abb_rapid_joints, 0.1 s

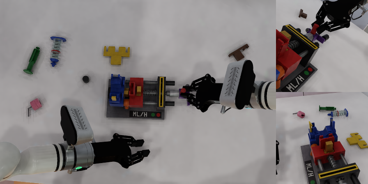R joints 30 96 -112 -54 -80 -58 93, 380 -103 69, 18 69 -70, 96 -27 -1, 11. L joints -4 -107 124 72 77 46 251, 239 5 48, 17 -84 -52, -77 -44 46, 26. Camera 158 9 917, 25 1 -97, 4 -100 0
T_ROB_R: MoveAbsJ [30.4,95.5,-112.1,-53.7,-80.0,-58.2,93.2], vmax, fine, tool0;
T_ROB_R: g_MoveTo 10.8;
T_ROB_L: MoveAbsJ [-4.5,-106.9,123.6,71.7,76.9,46.1,251.1], vmax, fine, tool0;
T_ROB_L: g_MoveTo 26.1;

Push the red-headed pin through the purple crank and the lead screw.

T_ROB_R: g_MoveTo 23.2;
T_ROB_L: g_MoveTo 26.2;
